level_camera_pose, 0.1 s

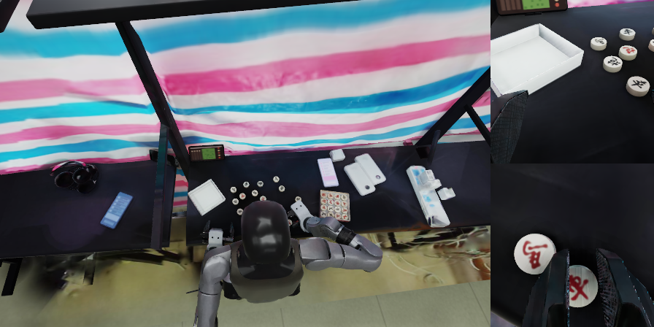R 188 1054 303, -29 86 42, 83 0 56, 16. L -115 992 270, 7 29 95, 100 3 -9, 82. Camera 1071, -2 88 47, 100 2 0
R547764326471586542583500556016 L471748317507529595600503491082

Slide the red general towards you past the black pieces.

R544758327467583544581501559015
